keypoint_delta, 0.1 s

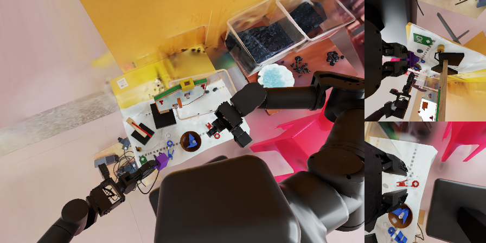R 176 845 194, 0 100 0, -80 0 -61, 47. L -127 823 21, 69 49 53, 24 -85 47, 9. Camera 900, 1 96 27, 100 -1 0

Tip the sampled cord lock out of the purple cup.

R500500500504500503496500497 L515498482489509505490495518
